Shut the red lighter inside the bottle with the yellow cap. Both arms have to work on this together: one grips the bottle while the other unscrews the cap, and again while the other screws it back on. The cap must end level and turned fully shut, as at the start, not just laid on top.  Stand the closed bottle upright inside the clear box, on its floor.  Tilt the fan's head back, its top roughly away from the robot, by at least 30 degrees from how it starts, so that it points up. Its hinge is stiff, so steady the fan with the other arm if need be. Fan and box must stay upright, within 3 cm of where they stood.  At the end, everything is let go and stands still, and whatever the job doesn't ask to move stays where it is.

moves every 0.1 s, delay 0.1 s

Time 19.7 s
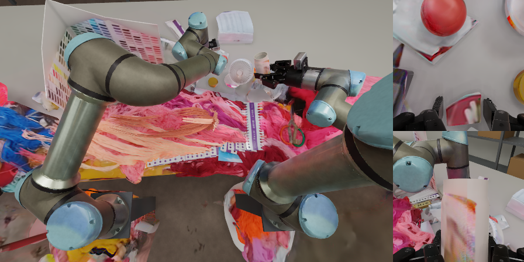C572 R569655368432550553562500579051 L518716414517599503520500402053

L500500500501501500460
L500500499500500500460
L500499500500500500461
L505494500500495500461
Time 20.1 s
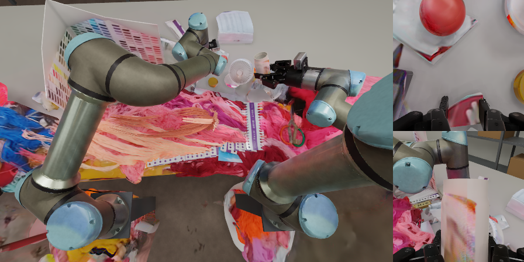C572 R569655368432550553562500579051 L518716414517599503520500402040

L510489500500491500461
L515491499500483500490
L517495499500478500490
L513504499501483500490
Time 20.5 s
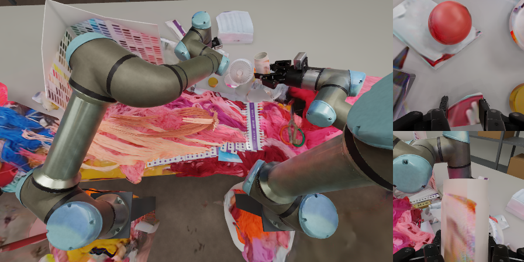C572 R569655368432550553562500579051 L523714414516599506538500408040

L507509499500491500490
L501508500
L500505499
hold
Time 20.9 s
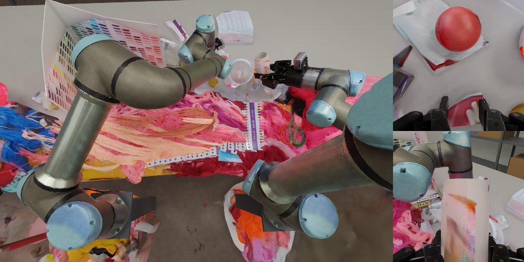C572 R569655368432550553562500579051 L525715414515599508545500411040

hold
L500501500500500500514
L500501499500499500511
L500489499500498500511
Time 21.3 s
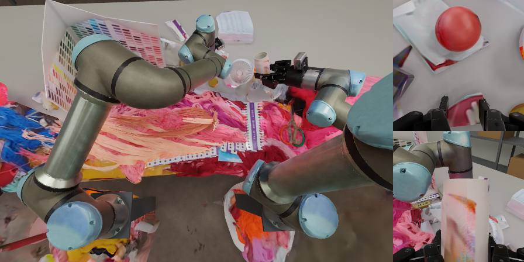C572 R569655368432550553562500579051 L525715414515599508545500411044

L500477499500497500507
L501477499503480499500
L502488498505464499500
L502497497506450499500
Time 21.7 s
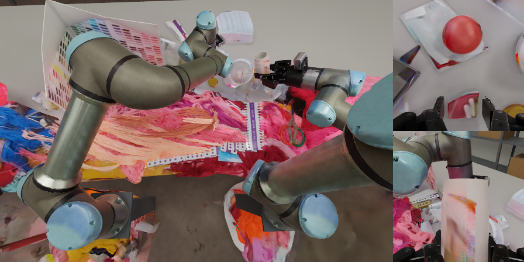C572 R569655368432550553562500579051 L525710413513598513564502424051

L502496497506448499500
L502497496506446498500
L503496496507447498500
L503497496506447498500
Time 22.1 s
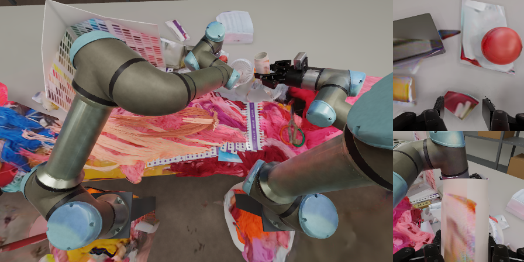C572 R569655368432550553562500579051 L525710412501597526598504481051

L502497496506447499500
L502497496506448499500
L501499496506451499500
L501507497504465499500
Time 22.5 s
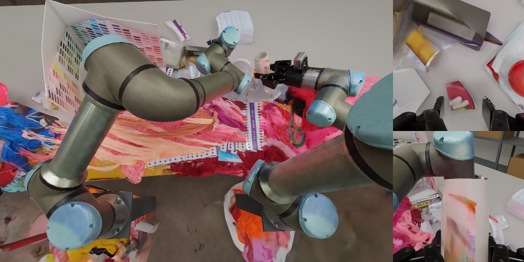C572 R569655368432550553562500579051 L526709410483594528589502546051

L501514498502477499500
L501518499501491500500
L500514500501496500500
L500508500
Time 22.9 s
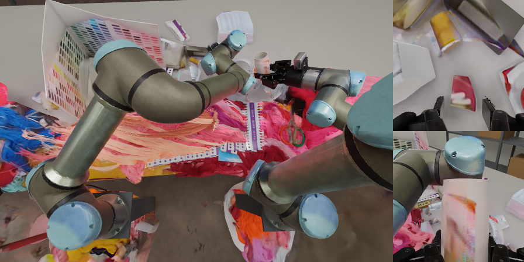C572 R569655368432550553562500579051 L527714410479594527577500563051

L499504500
hold
hold
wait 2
L500500500500500500460
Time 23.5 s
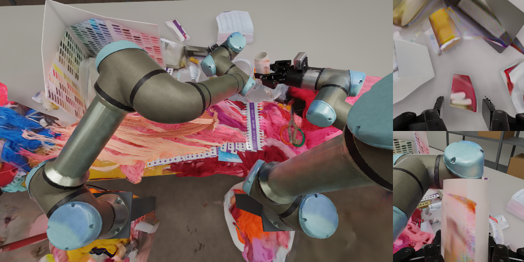C572 R569655368432550553562500579051 L526715410478594527577500563051

L500500500499501500460
L500500500500500500460
L500500500500500500465
L499488499500499500469
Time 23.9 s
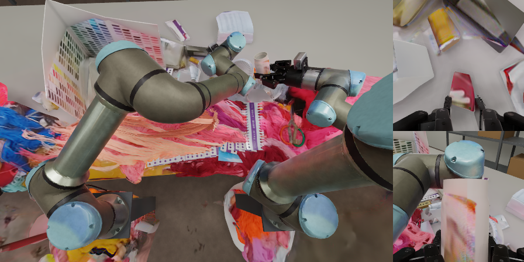C572 R569655368432550553562500579051 L526715410478594527577500563031

L499475498500500500469
L498453495499503500469
L496441492498506501490
L497435480490521502490
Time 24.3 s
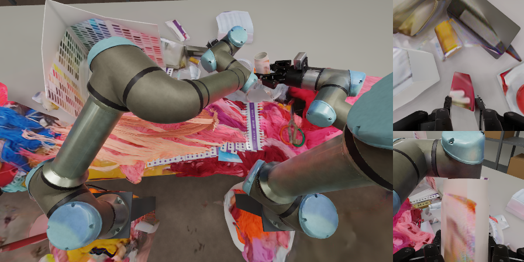C572 R569655368432550553562500579051 L525702408479594526579501561031

L497438469484534504490
L498441461480545505490
L497443460480547505490
L498445459479548505490
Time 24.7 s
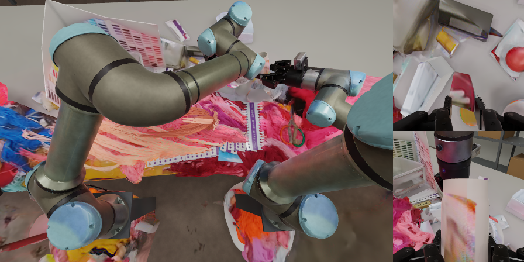C572 R569655368432550553562500579051 L524680396483598513598515514031

L498445459478548505490
R493503502505496497490 L499445459478548505490
R486505505510493493490 L498445459478548504490
R475510510518487486490 L498445459479548504490
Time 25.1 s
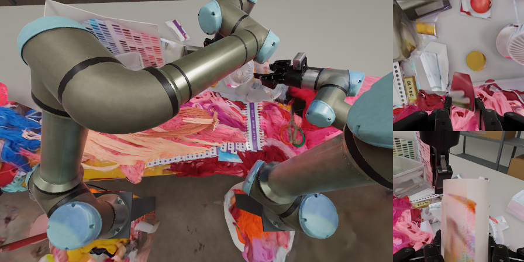C572 R567656369432550553558493581051 L523661380479598496585516450031

R469512512522484482490 L498444459479548505490
R466515513525481480490 L504449462481544505490
R467513513524482481490 L510454465482540504490
R474511511519486485490 L519472479489524502490
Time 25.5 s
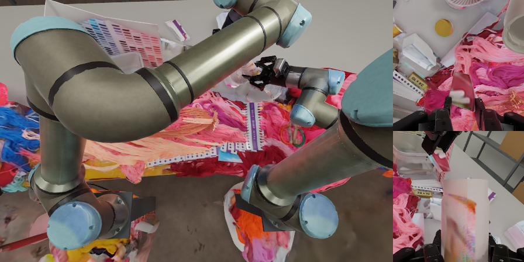C572 R556661373432550553534457584052 L524642366468594486543501410031

R480508508514490489490 L525489490495511501490
R491504504507495495490 L518500498
R497501502503498498490 L508500499
hold
